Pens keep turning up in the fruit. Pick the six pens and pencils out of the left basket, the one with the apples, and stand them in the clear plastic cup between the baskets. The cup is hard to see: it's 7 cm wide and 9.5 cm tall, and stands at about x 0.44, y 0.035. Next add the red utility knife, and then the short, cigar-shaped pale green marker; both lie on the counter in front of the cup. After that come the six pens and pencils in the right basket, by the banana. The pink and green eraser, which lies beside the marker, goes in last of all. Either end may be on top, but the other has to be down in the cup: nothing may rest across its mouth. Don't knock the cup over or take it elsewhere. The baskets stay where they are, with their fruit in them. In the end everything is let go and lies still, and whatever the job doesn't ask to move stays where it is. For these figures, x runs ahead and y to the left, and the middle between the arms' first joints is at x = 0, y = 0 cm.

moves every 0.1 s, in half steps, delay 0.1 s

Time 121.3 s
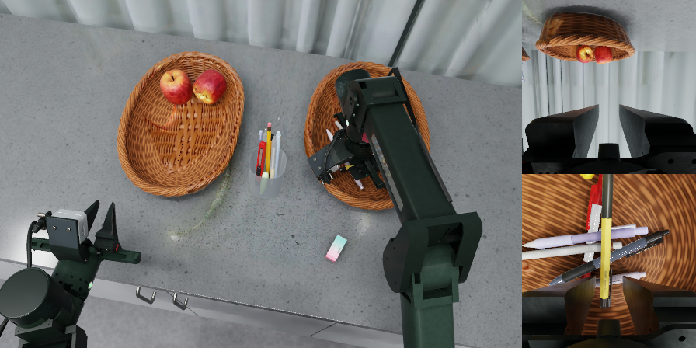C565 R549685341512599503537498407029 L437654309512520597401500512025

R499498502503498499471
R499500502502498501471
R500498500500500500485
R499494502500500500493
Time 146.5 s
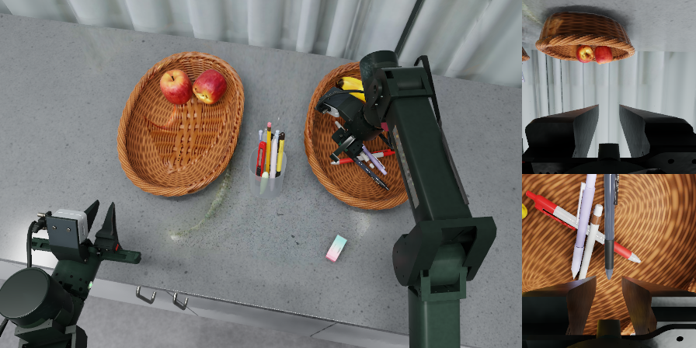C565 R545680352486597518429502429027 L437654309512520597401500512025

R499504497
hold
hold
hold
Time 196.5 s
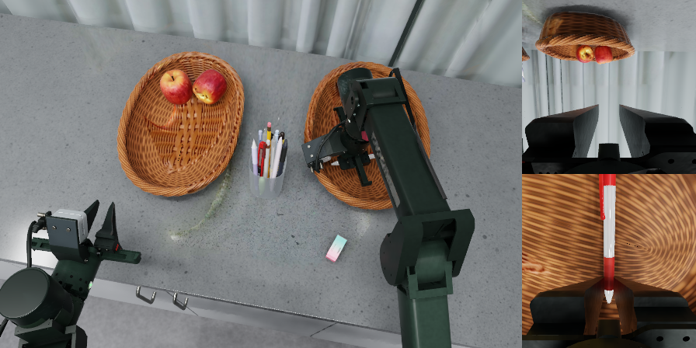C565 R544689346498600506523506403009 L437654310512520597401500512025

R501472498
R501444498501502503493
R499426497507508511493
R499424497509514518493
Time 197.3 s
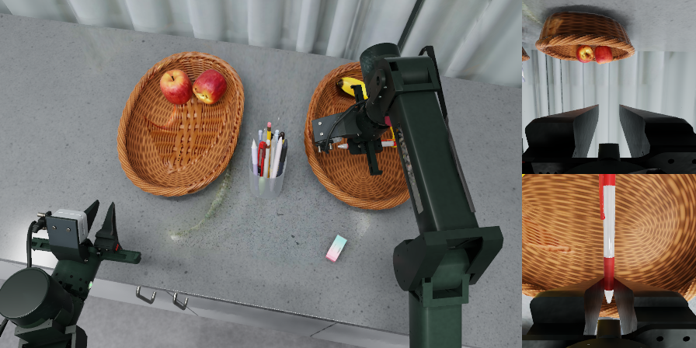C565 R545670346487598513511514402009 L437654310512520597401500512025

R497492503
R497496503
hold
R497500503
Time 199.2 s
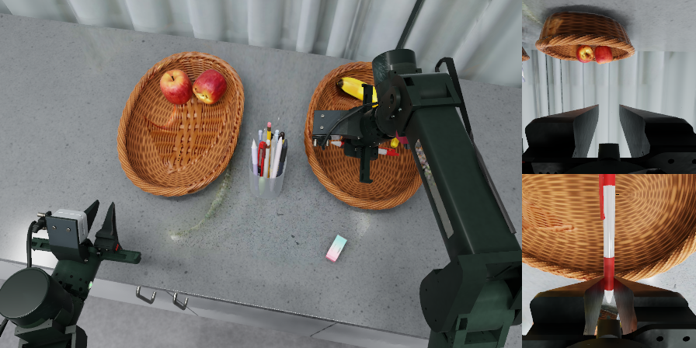C565 R539663342472592526489523403009 L437654310512520597401500512025

R469458499521530532493
R467456498521530534493
R467456498519530533493
R467454498521530534493
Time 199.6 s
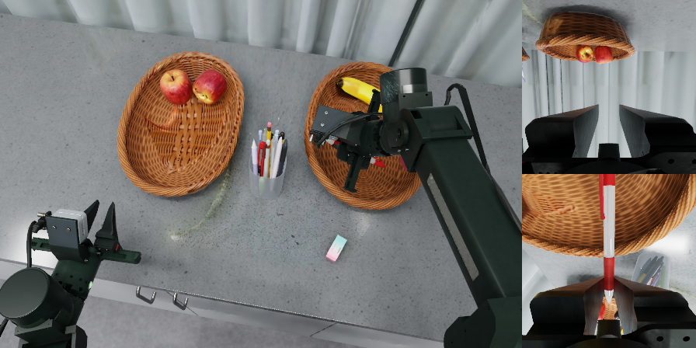C565 R534657339461582541466529411009 L437654310512520597401500512025

R469454499521530532493
R469452499521530532493
R469452499521530532493
R473452500521530532493
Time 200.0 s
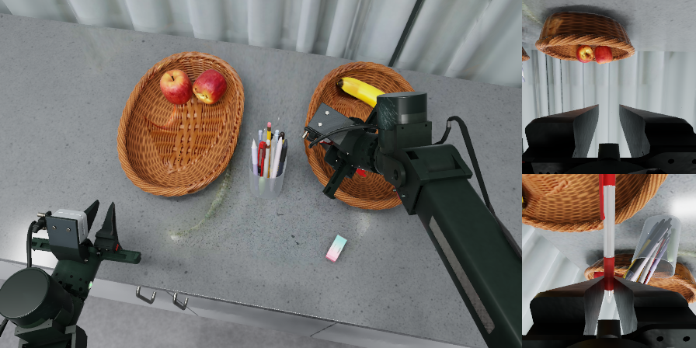C565 R527651336455569556446529421009 L437654310512520597401500512025

R475452500521532532493
R477450499521534532493
R477448499521534532493
R478448497523534532493
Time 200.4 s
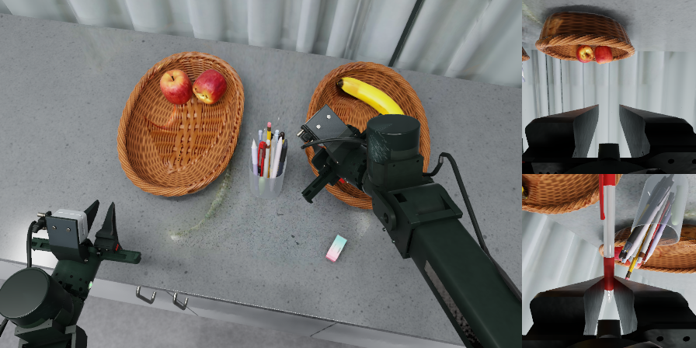C565 R522645334455554571427524435009 L437654310512520597401500512025

R480448498523534532493
R480446498523534534493
R479446500523534534493
R479446502521534534493
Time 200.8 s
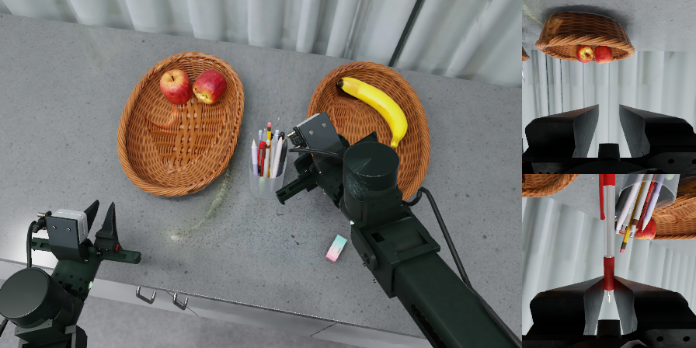C565 R515639332459538583414515451009 L437654310512520597401500512025

R477448505521534534493
R478450510523536534493
R472470529520532529493
R467488544516526524493
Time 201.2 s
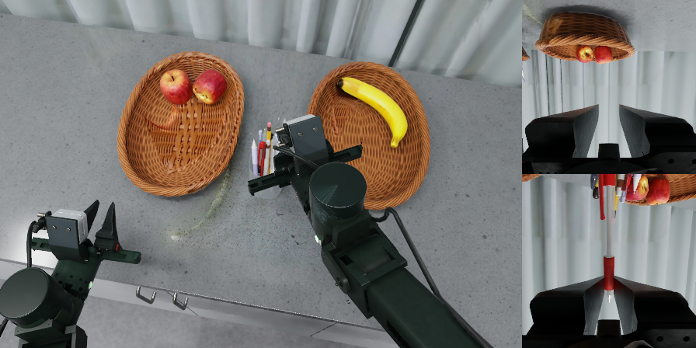C565 R508633332469522593405502468009 L437654310512520597401500512025

R478520537510516514493
R491540522508510509493
R503554511505508504493
R506558506506506502493
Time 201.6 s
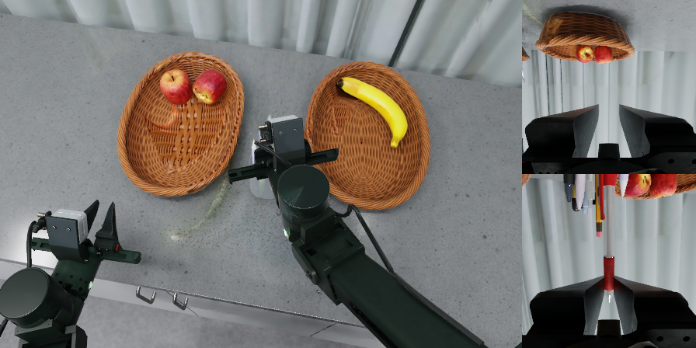C565 R503642338475518595403496475009 L437654310512520597401500512025

R508550502508506502493
R506540502508504502493
R506528502507504504493
R505510504505504504493
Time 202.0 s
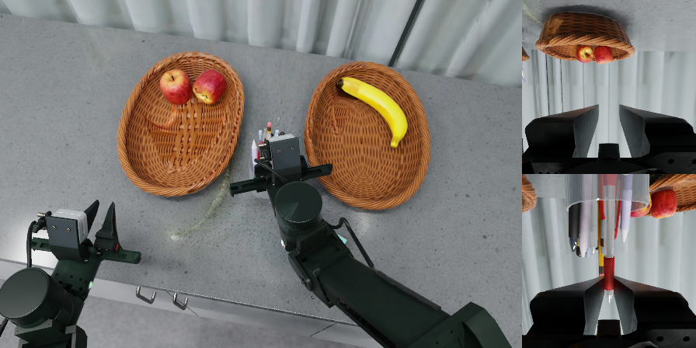C565 R503653337475517595403496475009 L437654310512520597401500512025

R505508504506504502493
R506510502506504502493
R506514502504504501493
R506508502504504501493
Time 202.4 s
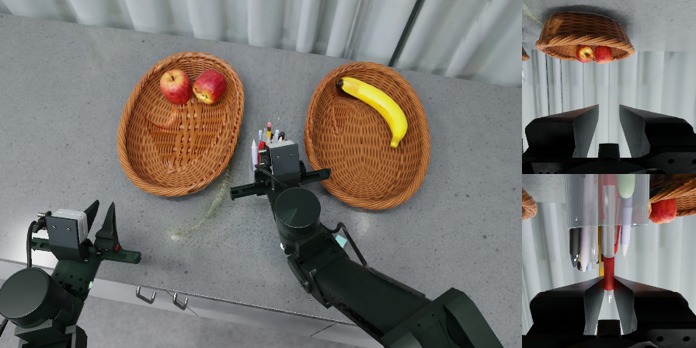C565 R503656337475517595403496475009 L437654310512520597401500512025

R506506502504504501493
R506508500504504501493
R506508502504504501493
R506506502504504501493
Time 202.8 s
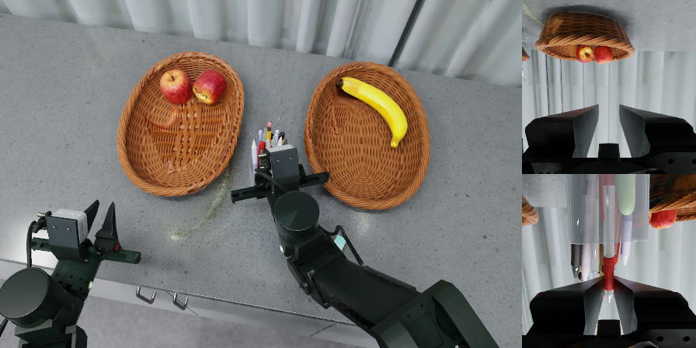C565 R503659337475517595403496475009 L437654310512520597401500512025

R506500502504504501493
R506494502504504501493
R506492502504504501493
R506492502504504501493
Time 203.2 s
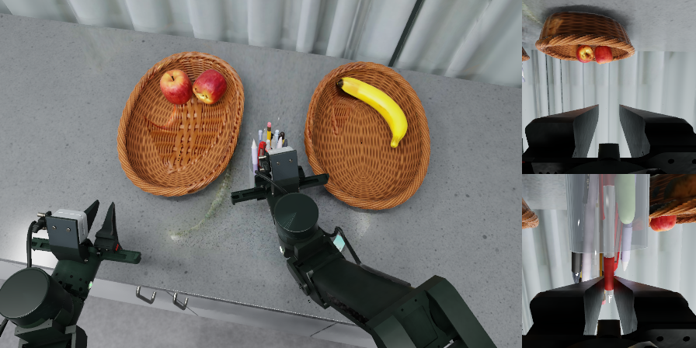C565 R503660337475517595403496475009 L437654310512520597401500512025

R506492502504504501493
R506492502504504501493
R506494502
R504498499
hold
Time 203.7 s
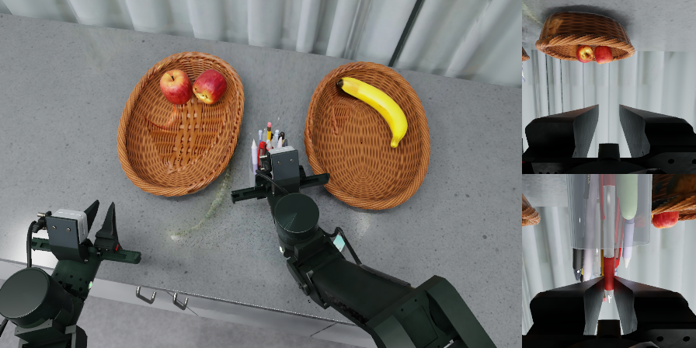C565 R503659338476515596403495477009 L437654310512520597401500512025

hold
hold
hold
R500500500500500500534
R500500500500500500534
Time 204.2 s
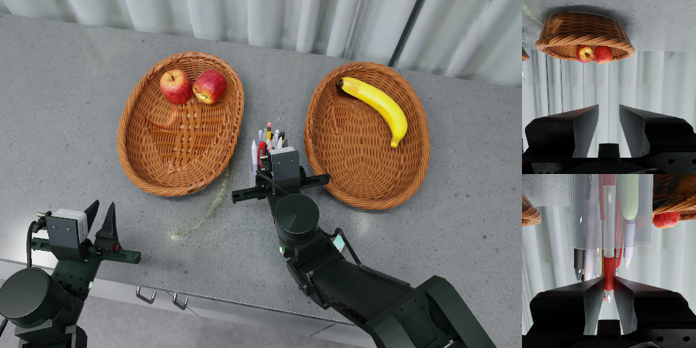C565 R503660337477515596403495477013 L437654310512520597401500512025

R500500500500500500525
R500500500500500500506
hold
hold
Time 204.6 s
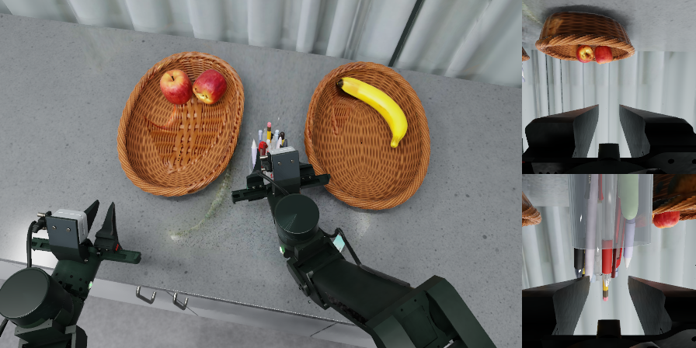C565 R503659337477515596403495477041 L437654310512520597401500512025

hold
R508486475497502501500
R514472450494506500500
R516468448494506500500
R522484450480512502500
R531502449470518503500
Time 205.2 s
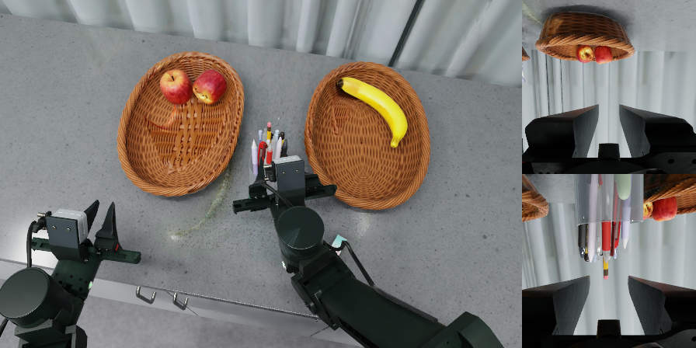C565 R506654329479518596402494480041 L437654310512520597401500512025

R541516448463524503500
R547532450461524503500
R549540450460524502500
R550538453461524503500
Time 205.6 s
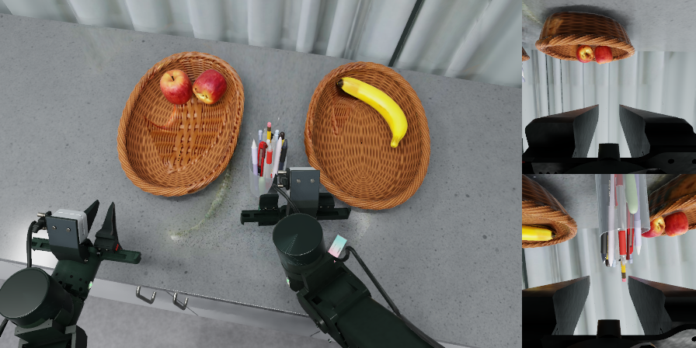C565 R514656319493540592401489497041 L437654310512520597401500512025

R549536452461524503500
R549532452463524505500
R551532451463526505500
R551530451463526503500
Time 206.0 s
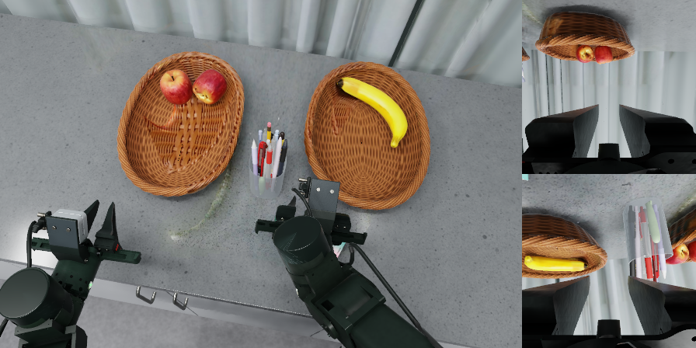C565 R521661312503557582401488512041 L437654310512520597401500512025

R549534452463526503500
R547538452463524503500
R542544454463524505500
R538548458463524505500
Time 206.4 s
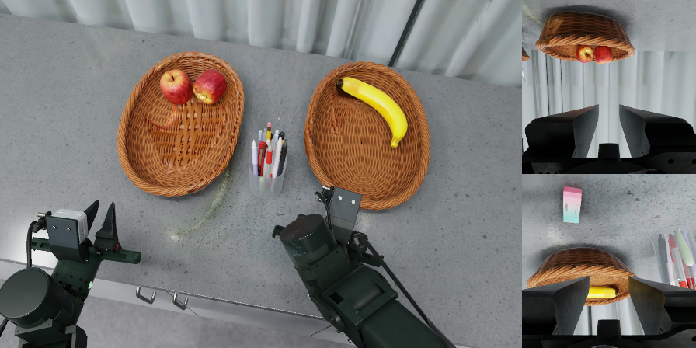C565 R529667304513574566405491529041 L437654310512520597401500512025

R529554467465524506500
R520552475467520504500
R514540481476516503500
R508532488482512503500
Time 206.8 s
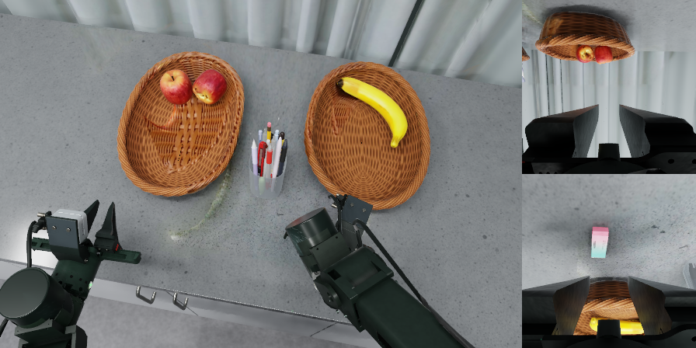C565 R534676299519586548410496543041 L437654310512520597401500512025

R504528493487508502500
R504524495491506501500
R504518495494506500500
R503516497494506500500
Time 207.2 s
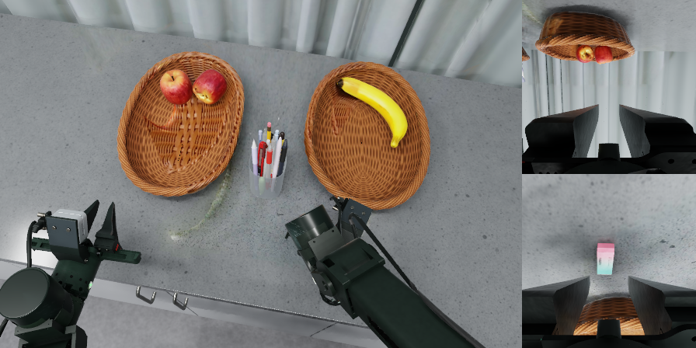C565 R534681298520589540412499547041 L437654310512520597401500512025

R503516497494506500500
R503516499494504500500
R503514497494504500500
R503510499496504501500
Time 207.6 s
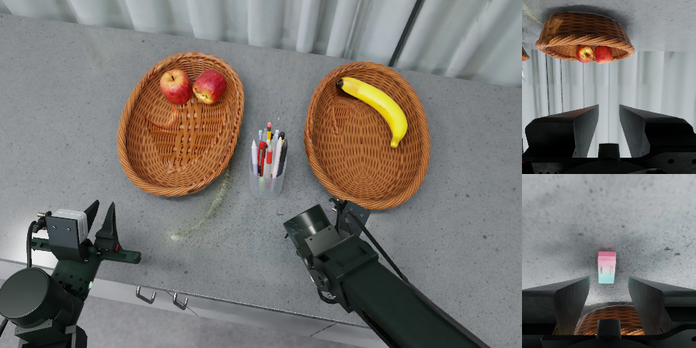C565 R534685298521591537413500550041 L437654310512520597401500512025

R503504499
hold
hold
hold
